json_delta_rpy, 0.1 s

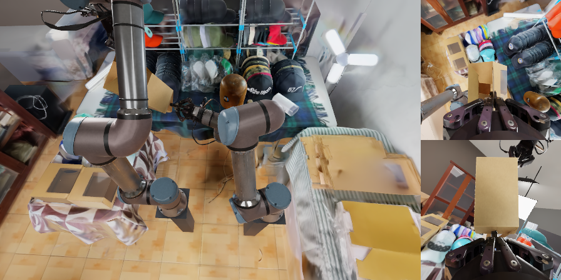R 401 253 305, 35 94 5, 82 -33 47, 1. L 401 379 592, 0 0 -100, 93 -38 -1, 3. Camera -280 6 1073, 53 5 -85, 5 -100 -3

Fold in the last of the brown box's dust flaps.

{"right": {"position": {"x": 0.1, "y": 2.0, "z": 0.9}, "grip": 0.00}, "left": {"grip": 0.00}}
